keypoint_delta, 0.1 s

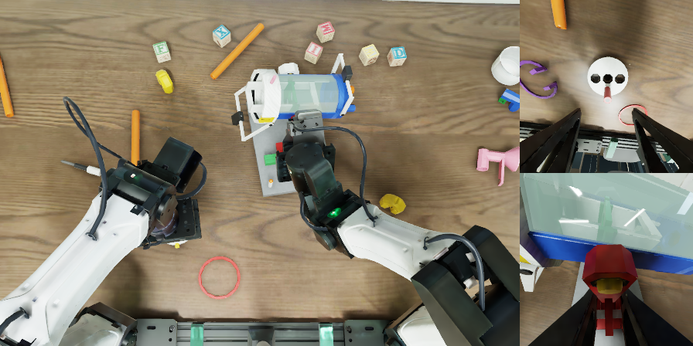R 96 755 330, -13 49 86, 99 -2 15, 27. L -132 767 147, -2 100 1, 99 1 16, 69. Camera 856, 3 95 32, 100 -4 0

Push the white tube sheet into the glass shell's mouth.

R486499491503501498450503493 L500500500505500501496500499
